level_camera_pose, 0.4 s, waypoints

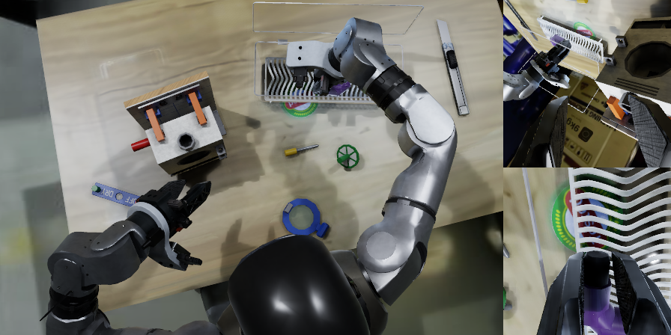R 122 879 305, -26 96 -9, 9 12 99, 19. L -87 730 94, 50 63 59, -83 53 14, 44. Camera 931, 0 99 17, 100 0 0
R531720326474596491509512599019 L478683273550563559417553514044

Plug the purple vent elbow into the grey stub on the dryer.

R530706327472596491504510599000 L478683274550563560417553514044
